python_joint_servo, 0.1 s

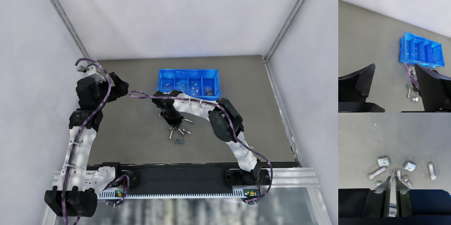R joints 51 128 102 -60 3 14, 256 22 36, 7 4 -100, 61 -79 1, 8. L joints -2 56 59 -25 7 -23, 332 267 300, 92 -14 -37, 2 -92 39, 84. Camera -149 21 952, 47 3 -88, -1 -100 -4
right.servo_j([0.895, 2.230, 1.784, -1.055, 0.059, 0.249])
right.gripper.move(0.008)
left.servo_j([-0.031, 0.977, 1.022, -0.433, 0.118, -0.394])
left.gripper.move(0.084)

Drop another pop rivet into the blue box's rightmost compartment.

right.servo_j([0.892, 2.208, 1.728, -0.976, 0.054, 0.266])
